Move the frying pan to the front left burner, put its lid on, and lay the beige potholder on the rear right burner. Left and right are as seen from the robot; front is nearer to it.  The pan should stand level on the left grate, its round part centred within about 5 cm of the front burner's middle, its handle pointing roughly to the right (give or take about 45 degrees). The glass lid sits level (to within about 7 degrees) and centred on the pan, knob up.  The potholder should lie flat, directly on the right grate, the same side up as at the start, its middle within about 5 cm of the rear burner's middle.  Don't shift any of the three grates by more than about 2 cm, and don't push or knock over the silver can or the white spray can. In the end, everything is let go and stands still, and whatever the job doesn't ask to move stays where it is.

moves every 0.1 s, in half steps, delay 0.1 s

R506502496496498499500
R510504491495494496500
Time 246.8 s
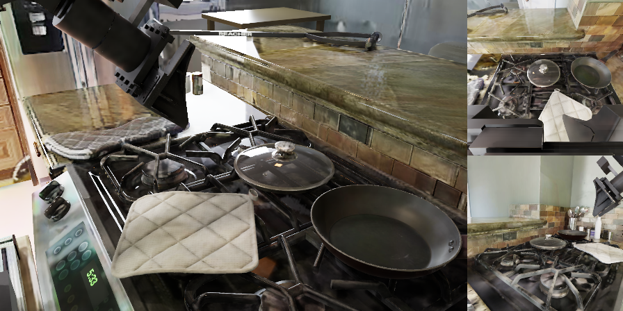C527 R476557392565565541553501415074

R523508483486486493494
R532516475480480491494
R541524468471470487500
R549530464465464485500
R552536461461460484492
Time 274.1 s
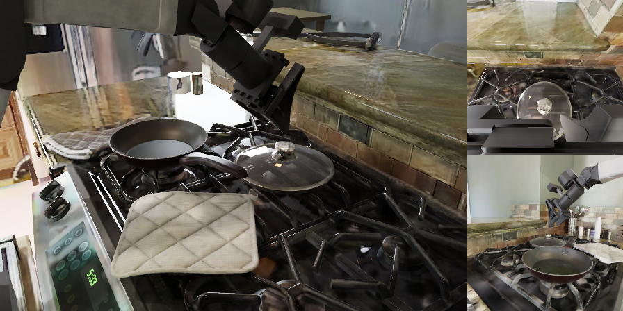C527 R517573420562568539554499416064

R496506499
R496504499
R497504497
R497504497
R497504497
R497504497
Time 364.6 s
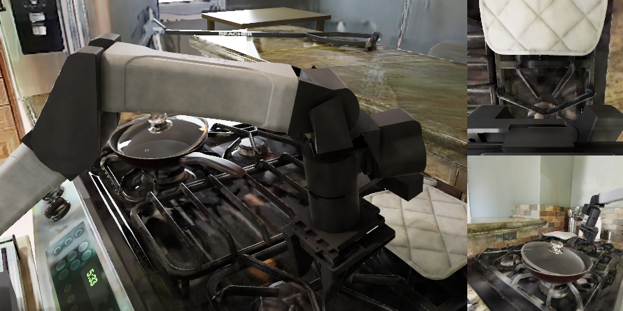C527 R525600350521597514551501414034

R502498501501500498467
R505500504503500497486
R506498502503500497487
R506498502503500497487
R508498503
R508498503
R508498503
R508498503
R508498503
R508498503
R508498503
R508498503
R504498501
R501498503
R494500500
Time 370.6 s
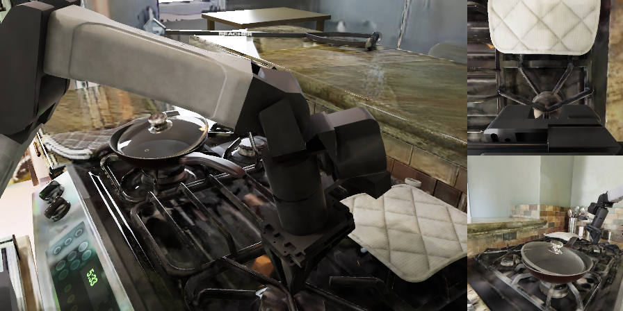C527 R517600348526595516552500415011

R496500499497502508490
R497500497498502506514
R497500497
R497500497
R499498497497502503485
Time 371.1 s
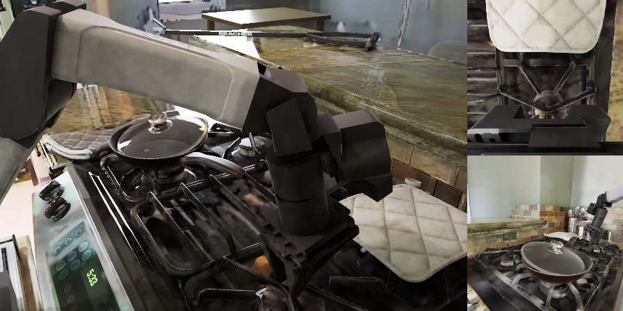C527 R516600348523596516552501415026

R499498497497502501488
hold
R496500499
hold
R496500499499502502523
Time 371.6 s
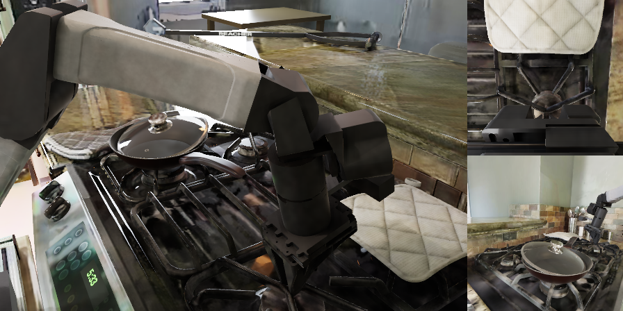C527 R517600348523596515552500415013

R496498499499502502523
R501498498498502499512
R504498495
hold
hold
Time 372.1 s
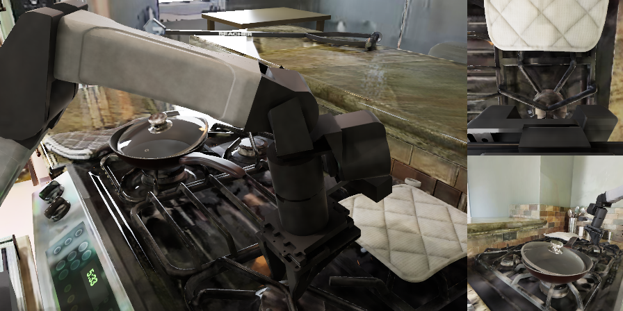C527 R516600348522597515552501415035

hold
hold
R501498498500500500511
R500498500500500500511
hold
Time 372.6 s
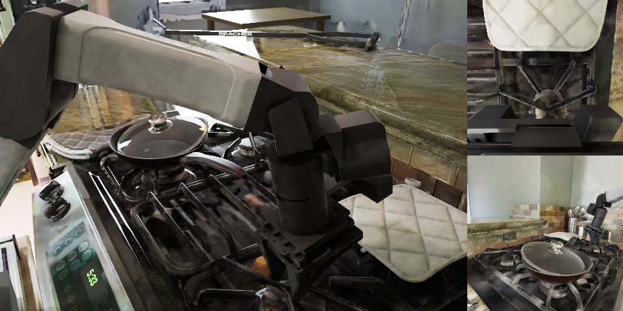C527 R516600348522597514551501414048

hold
hold
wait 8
R503492499
R501484498
R501466498
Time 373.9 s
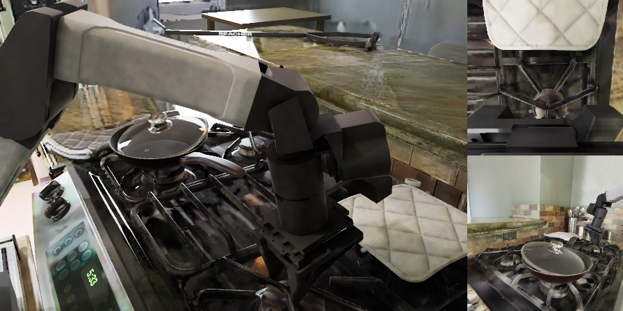C527 R515599348521597514551502414046

R501452496
R498440499504500489505
R496434501509500482505
R483426507514500471507
R470414513522500461500
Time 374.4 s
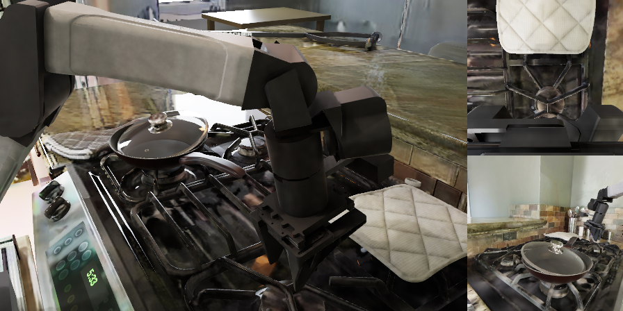C527 R515592349524596515551501414052

R460414516527498459506
R455420520531498460500
R453432524532498463500
R453440526532496465500
R458454523528498474500
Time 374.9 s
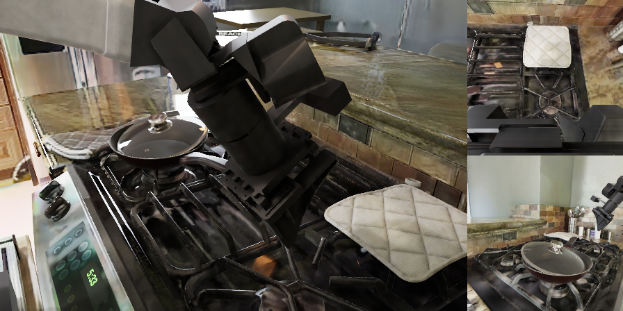C527 R510576350552581527551496414058

R465466520523498483500
R475486517516498491500
R481498512511498498500
R484502509508500501500
R485500505506500500500
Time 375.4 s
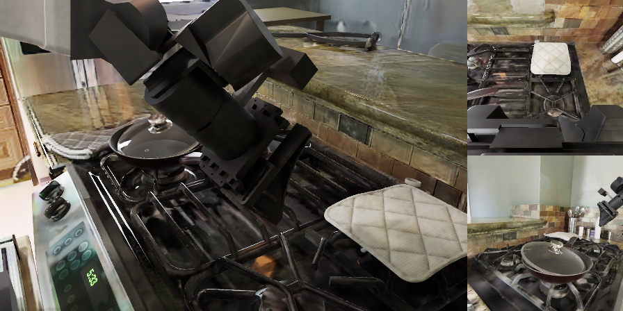C527 R507571352560572535552498414058

R486500504506500500500
R486500504
R490498503
R495496502
hold
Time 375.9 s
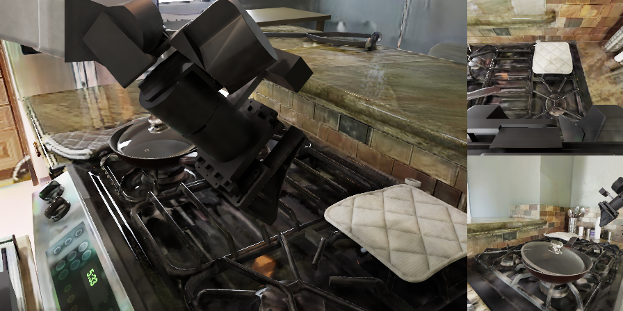C527 R506571353560571537552500414058

hold
hold
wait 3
R493498508
R487496519
R473492541501498498500
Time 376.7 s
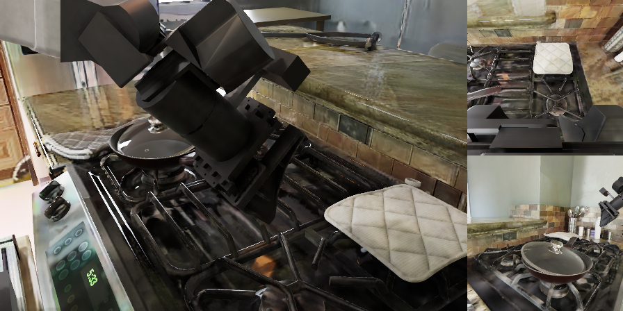C527 R505571353560571537551501414058

R463488563
R470490553
R470490553498498499505
R468494554498500499505
R457496567
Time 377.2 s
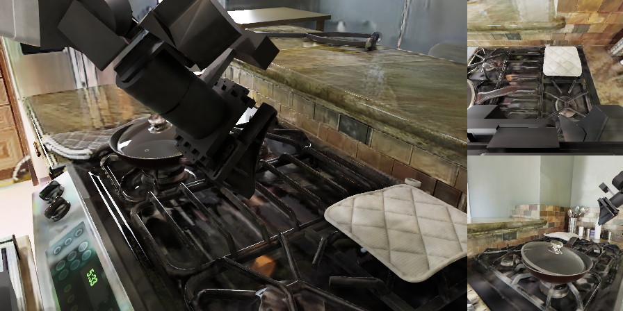C527 R499568364561569540554501416062

R456490571498500499500
R456490569498502499500
R457492567498502499500
R457494567
R459494566498504499500
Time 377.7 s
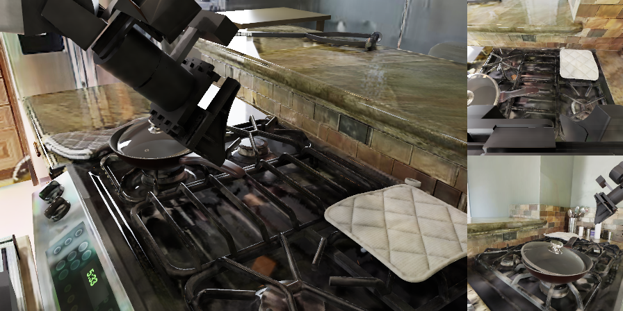C527 R489565380560567544559501419063

R459494566498504499500
R458498564498504499500
R458500566
R458502564498504499500
R460504564
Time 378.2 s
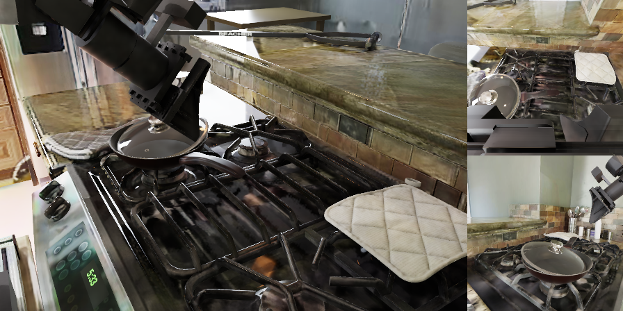C527 R479563396558566547562501422063

R460506564499506497500
R459506566499506497500
R459508566499506497500
R462510565497506497500
R463516568496506499500
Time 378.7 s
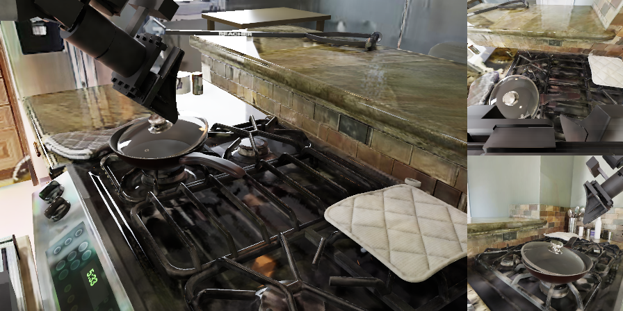C527 R467562413558564551565501424063

R465520568496506499500
R466518571496506499500
R470510568497506497500
R484502552499506497500
R491490548502506494500
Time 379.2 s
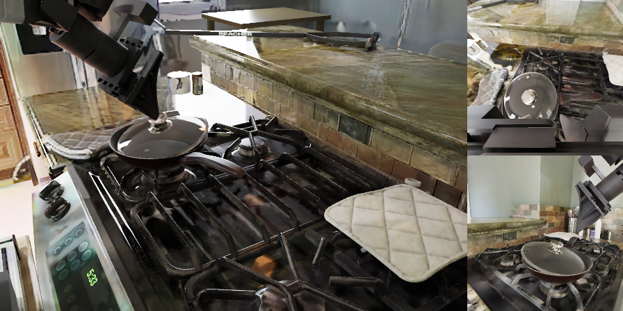C527 R458568425556566550566500425063

R494482547503504492500
R489484549503502492500
R491488543502502494500
R495490537
R499488534
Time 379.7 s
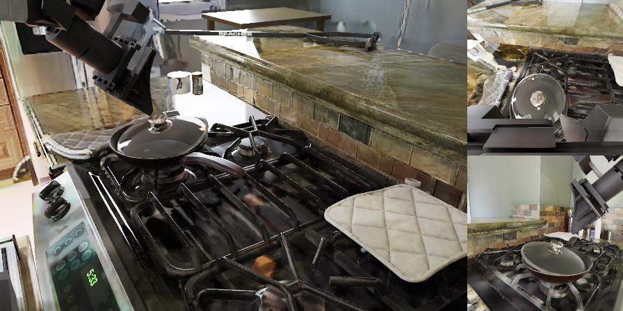C527 R455567430557565550566499425063

R499488534
R497488533
R497490533
R497490533
R499490527
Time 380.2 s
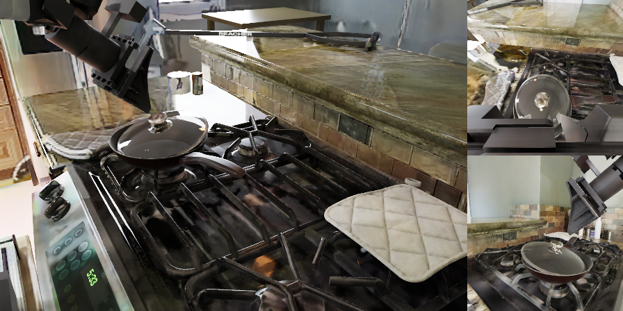C527 R453568434558564550566499425063

R501490522
R504488518
R504490518
R503490520
R502490518
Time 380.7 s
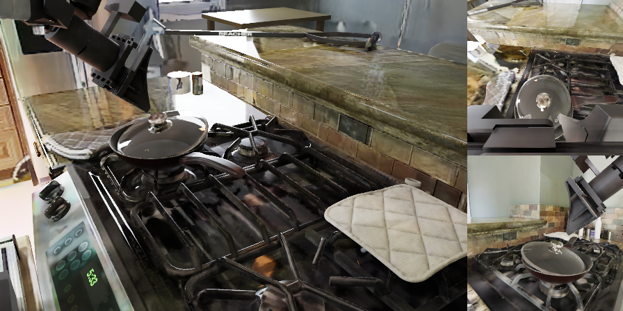C527 R453567434558564550565499424063

R502492513
R502496507
hold
hold
hold
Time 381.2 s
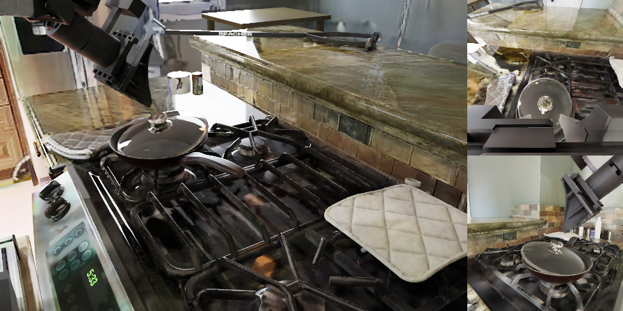C527 R454566437559563550565499424063

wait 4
R503508503
R508518507
R515534516
R519546517
R515548505
R511554498493498502500
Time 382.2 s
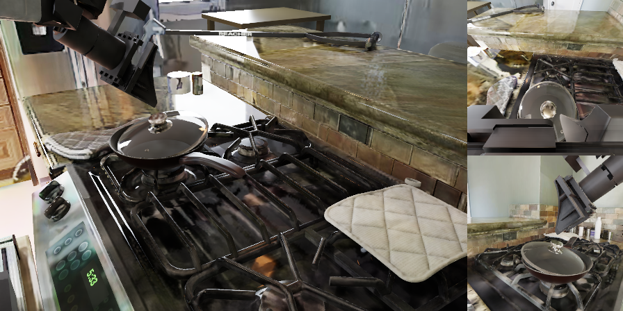C527 R456568442560561552565500424063

R513554494492498504500
R515556495492498504500
R512554491490496503500
R508550490490496503500
R507546492492496504500
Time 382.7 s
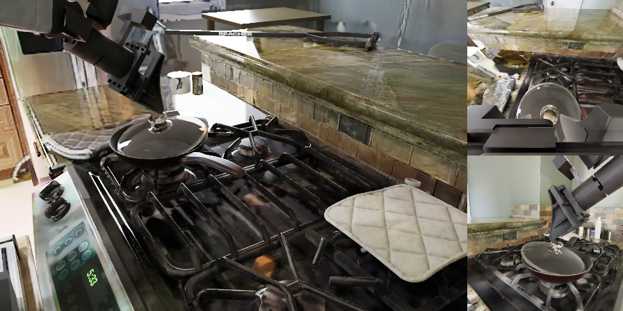C527 R458573444561560552565500424063

R508546490492496504500
R508548490492498504500
R507546487490498505500
R505542487490498505500
R503534484492498504500
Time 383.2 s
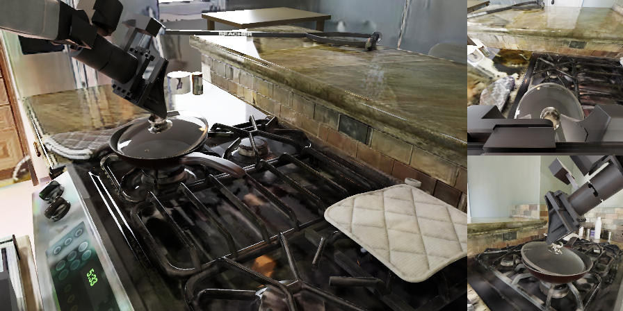C527 R459575445561561551565500424063

R501528485495496502500
R502526484495496502500
R502528484492496504500
R500520487495498502500
R498510493
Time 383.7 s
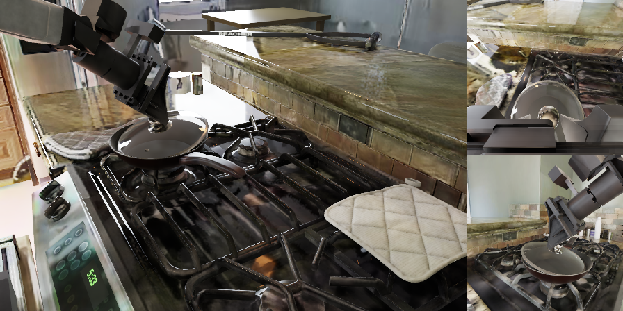C527 R460578444560562550565499424063

R498508495
hold
R502494501
R502494501
R502494501
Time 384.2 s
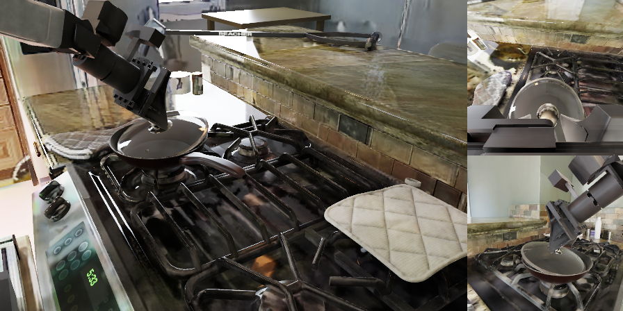C527 R459580443559564550566498425063

R500494500
R500494500
R500494500
R500496500
R500494500
R500496500
R500496500
hold
R500496500
R500496500
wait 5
R500500500500500500460
R500500500500500500460
R500500500500500500460
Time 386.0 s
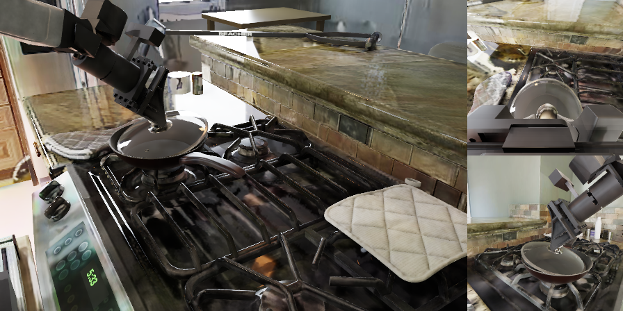C527 R460579442560563550565498424037

R497500501499498502465
R499500502500498500465
R499500502500498500465
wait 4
R497494501499500502490
R497490501497500503490
R497480501493500508490
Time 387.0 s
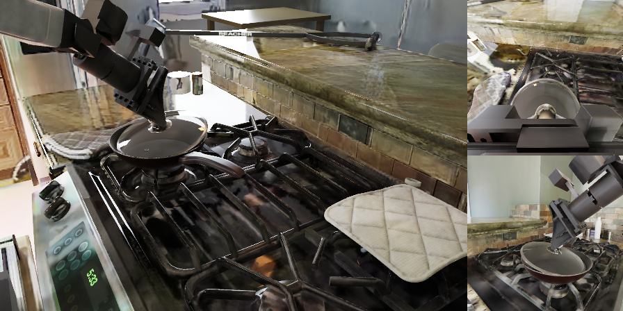C527 R460579442559563550566498425037

R501472504492500512490
R504468512493502514490
R513464524495502513490
R517460525497504514490
R518460526500504513490
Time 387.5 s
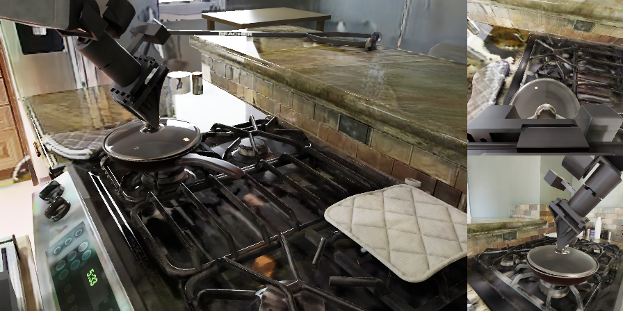C527 R457578439549578540568495427037

R518462526503506510490
R517466525504506506490
R515472522506504502490
R516476521507504498490
R517478519507504498490
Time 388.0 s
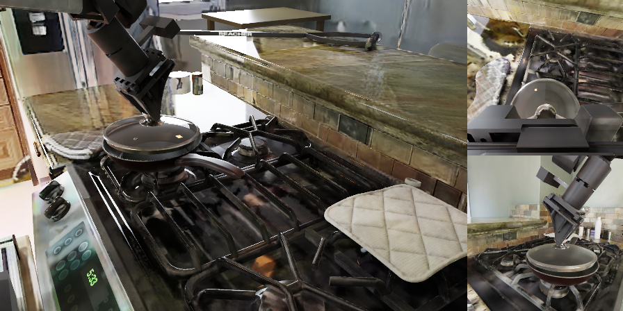C527 R457576440544582537568497427037

R517480517507506498490
R517480517508506496490
R514482514506504496490
R510488508
R507494505
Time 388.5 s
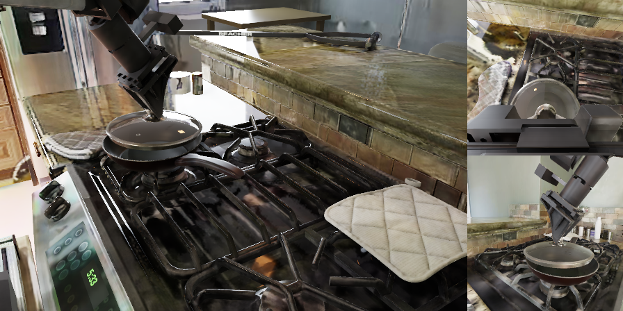C527 R458574442544581539567499426037

R504498501
R504500499
hold
hold
hold
hold
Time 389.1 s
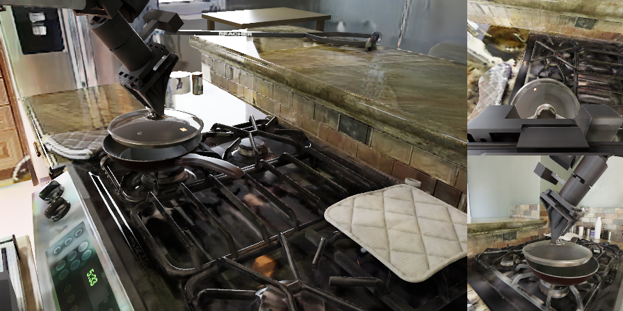C527 R459574442545580539566499425037

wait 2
R497502497
R494504494
R488508487503500499490
R483514481
R478518473
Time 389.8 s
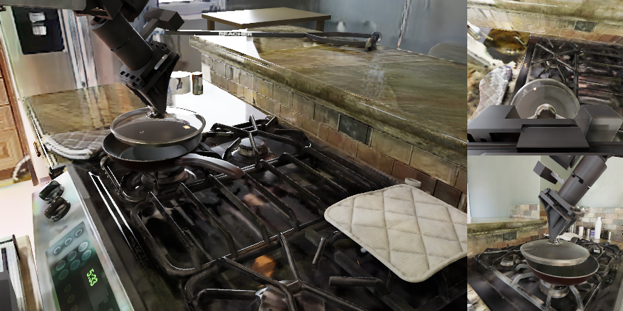C527 R460574444547579540566499425037

R478514473
R482506479
R483502481
R484506479
R483510481
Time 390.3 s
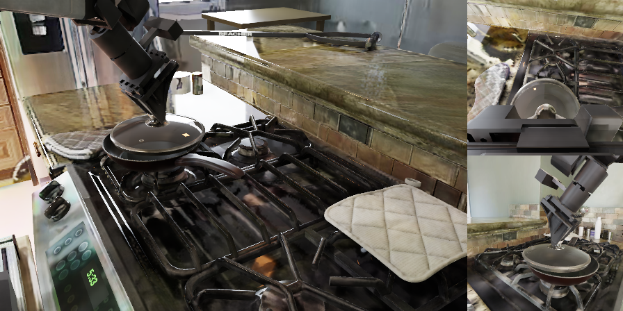C527 R459577442547579539566499424037

R483510481
R481510481
R480508480
R480508480
R482508485
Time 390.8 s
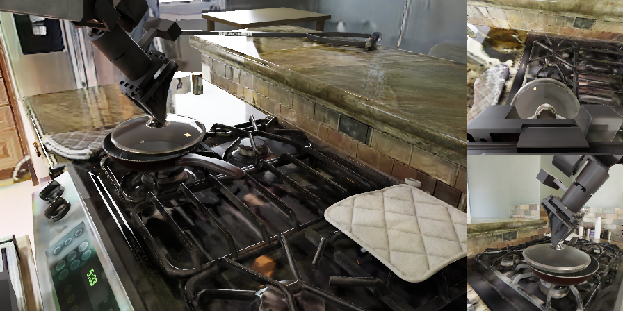C527 R459577441548578540565499424037

R486508491
R489506496
R490506499
R492504499
R496504501
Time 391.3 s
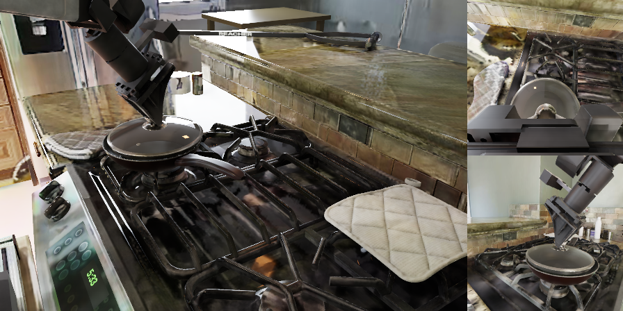C527 R458578440547579539565498424037

R497504501
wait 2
R497498501
R496498501
R490496499
R485494499
R489492500
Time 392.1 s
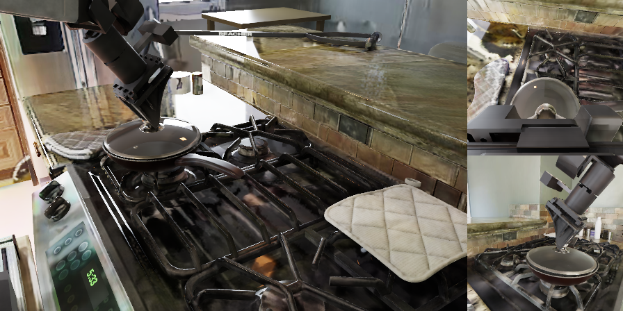C527 R456579439545580539566499425037

R495490502
R497492501
R499494502
R501494503
R501494503
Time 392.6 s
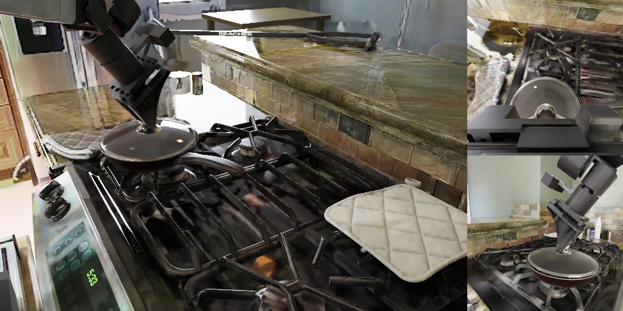C527 R455579439545580539566499425037

R501494503
R501494503
R501494503
R502494501
R502494501
R502494501
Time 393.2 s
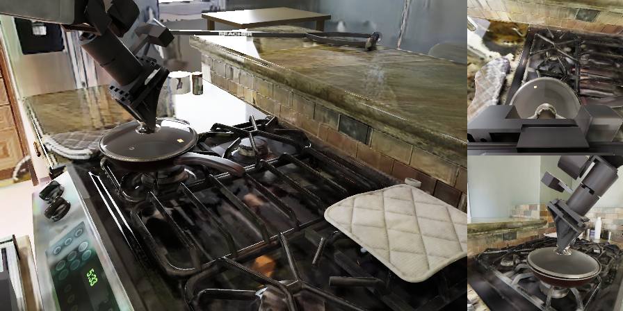C527 R455579439546580539566499425037

R502494501
R502494501
R502496501
R504496501
R504496501
R504498501
R504498501
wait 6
R502502501
R500504500
R500508500
R498510499
R497516497
R496518494
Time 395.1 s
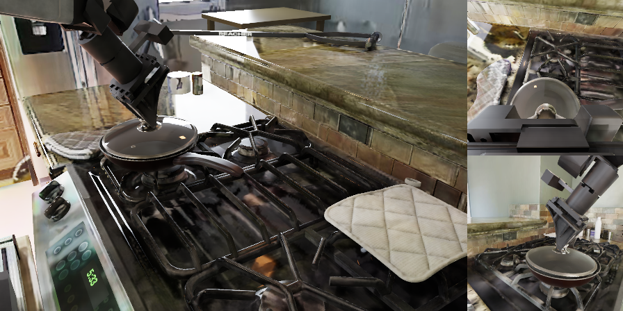C527 R455579440547579540566499425037

R494520492
R494518492
R494518492
R494518492
R493518491
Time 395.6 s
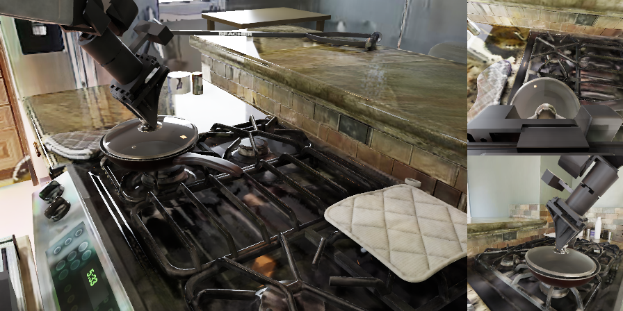C527 R455579440547578541566500425037

R494516494
R496514494
R495512496
R495512496
R497510497
R497510497
R497510497
R496510499
R496510499
R497510497
R496508499
R496508499
R498508499
R498508499
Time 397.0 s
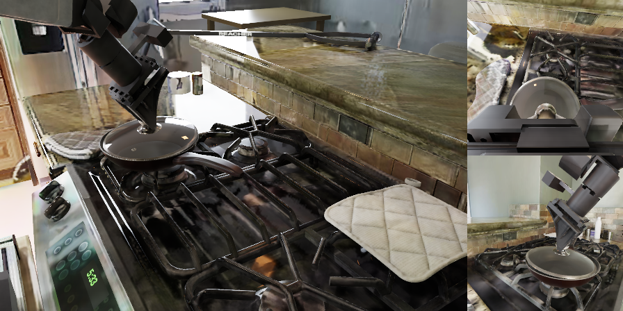C527 R455579440547578540566499425037

R498508499
R498508499
R498508499
R498508499
R498508499
R498508499
R498508499
R498502499
R498498499
R498492499
R500484500
R500480500497500501490
R499480502497500503490
R502478507498500506490
R505478510498500506490
R505478510500500506490
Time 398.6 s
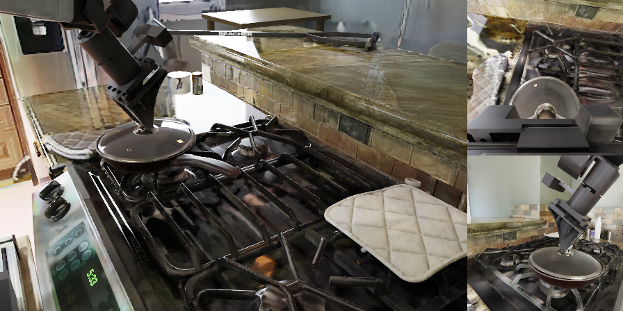C527 R454579438544583535565497424037

R506478513502500505490
R508478513505500504490
R508478513508500503490
R508478513508500501490
R508480513508500501490
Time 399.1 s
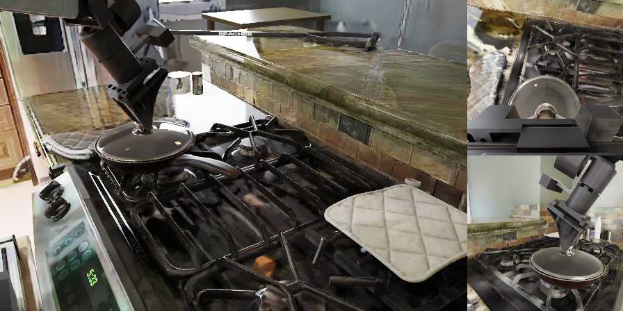C527 R453579437543584532565496424037

R509480512508500501490
R506480513508500501490
R506480513508498501490
R506482513507498498490
R506482513507500498490
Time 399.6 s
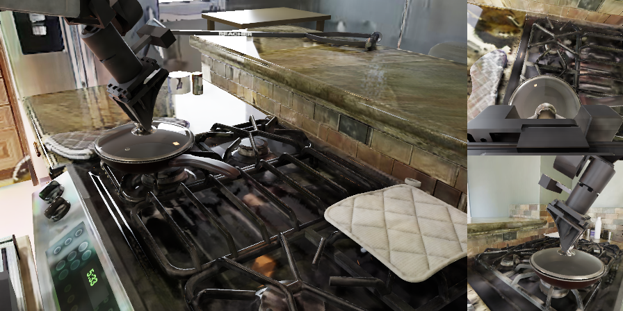C527 R453579437541586532566497425037

R505482510506500496490
R506482508506500496490
R507482505506500496490
R507484505504500495490
R507484505504502495490
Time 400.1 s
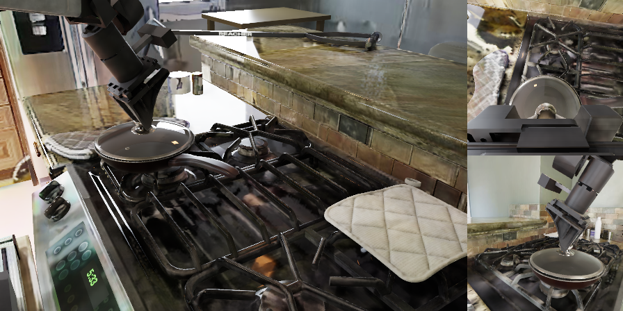C527 R453579438540586533566499425037

R506486502
R504490499
R503494497
R503494497
R503494497
R503494497
R503496497
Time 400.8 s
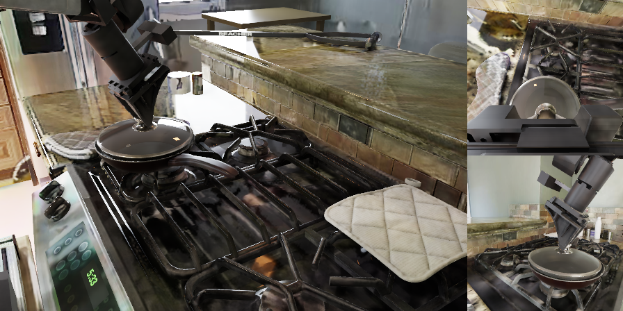C527 R453578439541585534566499425037

R501496496
R501496496
R499496497
R499496497
R499498497
R501500498
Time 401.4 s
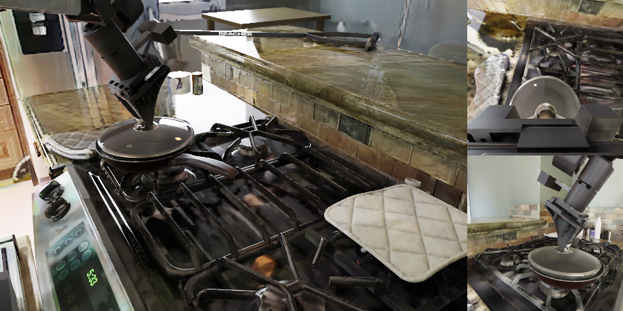C527 R454578439541584534566498425037

R499506497
R498510499
R497516497
R494522492
R494526492
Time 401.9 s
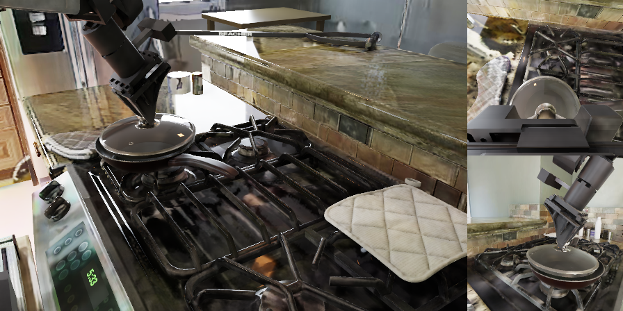C527 R454577440543583536566499425037

R492528487494498504490
R492528487494498504490
R491526488494498504490
R491522488494498504490
R491522488494498504490
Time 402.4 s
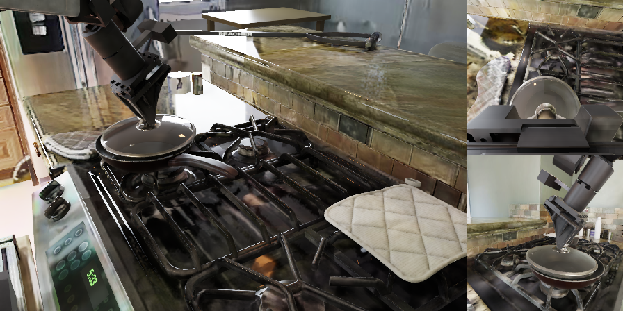C527 R454578440543583536566499424037

R491522488494498504490
R493520491494498504490
R494518494494498504490
R495516496
R495514496
